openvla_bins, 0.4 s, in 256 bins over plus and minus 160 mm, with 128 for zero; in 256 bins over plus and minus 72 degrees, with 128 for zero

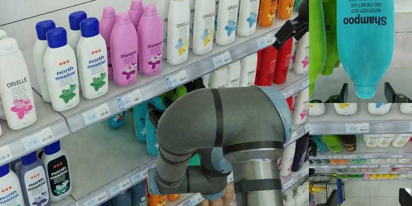R 357 -164 1189, -30 52 80, 78 -35 52, 87. L 11 0 1329, -57 -47 68, -82 32 -47, 59. Camera 941, 0 -83 -56

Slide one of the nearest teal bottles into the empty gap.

128 128 128 128 128 128 254 126 126 130 128 128 128 52
